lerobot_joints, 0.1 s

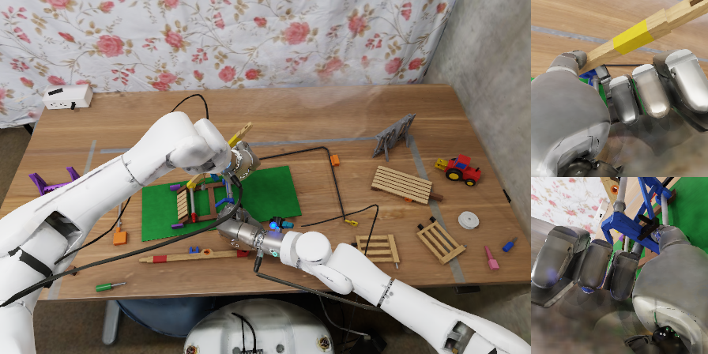R joints -46 -40 -50 -109 -153 11 -13, 505 56 59, 96 15 -25, 13 -99 -10, 11, tips -39 -155 236, -39 -174 237, -19 -147 138, 2 -149 134, 22 -157 126. L joints -1 31 63 -106 130 -78 0, 615 77 155, 91 28 -31, 5 -82 -58, 12, tips -67 158 223, -69 181 224, -35 155 127, -17 158 124, 2 165 116. Camera 33 -8 896, 56 -3 -83, -6 -100 0
{"right_j1.pos": -45.9, "right_j2.pos": -39.9, "right_j3.pos": -49.6, "right_j4.pos": -109.2, "right_j5.pos": -153.1, "right_j6.pos": 10.8, "right_j7.pos": -13.0, "right_grip.pos": 12, "right_thumb_x.pos": -39.2, "right_thumb_y.pos": -154.9, "right_thumb_z.pos": 235.7, "right_index_x.pos": -38.7, "right_index_y.pos": -173.6, "right_index_z.pos": 236.9, "right_middle_x.pos": -18.6, "right_middle_y.pos": -147.5, "right_middle_z.pos": 138.3, "right_ring_x.pos": 2.3, "right_ring_y.pos": -149.3, "right_ring_z.pos": 133.7, "right_little_x.pos": 22.3, "right_little_y.pos": -156.6, "right_little_z.pos": 126.0, "left_j1.pos": -1.5, "left_j2.pos": 31.0, "left_j3.pos": 62.9, "left_j4.pos": -106.3, "left_j5.pos": 129.6, "left_j6.pos": -77.6, "left_j7.pos": 0.0, "left_grip.pos": 13, "left_thumb_x.pos": -67.2, "left_thumb_y.pos": 158.5, "left_thumb_z.pos": 222.6, "left_index_x.pos": -68.5, "left_index_y.pos": 180.7, "left_index_z.pos": 224.4, "left_middle_x.pos": -35.1, "left_middle_y.pos": 155.0, "left_middle_z.pos": 127.3, "left_ring_x.pos": -16.7, "left_ring_y.pos": 158.2, "left_ring_z.pos": 123.7, "left_little_x.pos": 1.6, "left_little_y.pos": 164.7, "left_little_z.pos": 116.3}

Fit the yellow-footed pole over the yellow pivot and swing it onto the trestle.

{"right_j1.pos": -45.9, "right_j2.pos": -39.9, "right_j3.pos": -49.6, "right_j4.pos": -109.2, "right_j5.pos": -153.1, "right_j6.pos": 10.8, "right_j7.pos": -13.0, "right_grip.pos": 0, "right_thumb_x.pos": -39.3, "right_thumb_y.pos": -154.6, "right_thumb_z.pos": 235.9, "right_index_x.pos": -38.7, "right_index_y.pos": -173.5, "right_index_z.pos": 236.8, "right_middle_x.pos": -18.6, "right_middle_y.pos": -147.4, "right_middle_z.pos": 138.3, "right_ring_x.pos": 2.2, "right_ring_y.pos": -149.3, "right_ring_z.pos": 133.6, "right_little_x.pos": 22.3, "right_little_y.pos": -156.7, "right_little_z.pos": 125.9, "left_j1.pos": -1.8, "left_j2.pos": 30.0, "left_j3.pos": 63.4, "left_j4.pos": -105.5, "left_j5.pos": 129.8, "left_j6.pos": -78.3, "left_j7.pos": -0.3, "left_grip.pos": 0, "left_thumb_x.pos": -67.5, "left_thumb_y.pos": 157.8, "left_thumb_z.pos": 222.9, "left_index_x.pos": -68.3, "left_index_y.pos": 180.1, "left_index_z.pos": 224.2, "left_middle_x.pos": -35.1, "left_middle_y.pos": 155.0, "left_middle_z.pos": 127.3, "left_ring_x.pos": -16.7, "left_ring_y.pos": 158.2, "left_ring_z.pos": 123.7, "left_little_x.pos": 1.6, "left_little_y.pos": 164.7, "left_little_z.pos": 116.3}
